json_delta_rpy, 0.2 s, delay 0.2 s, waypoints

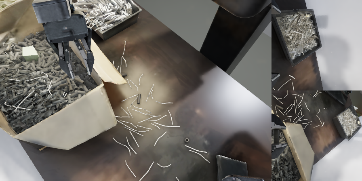R 379 -99 219, 25 49 -84, 89 -45 0, 30. L 359 335 142, 79 -22 -58, -28 -96 -2, 107. Camera 458 180 620, -31 -34 -89, -75 67 0

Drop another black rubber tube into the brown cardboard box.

{"right": {"position": {"x": 20.4, "y": -39.4, "z": -27.6}, "rotation": {"roll": -0.2, "pitch": 0.2, "yaw": -0.5}, "grip": 0.00}}
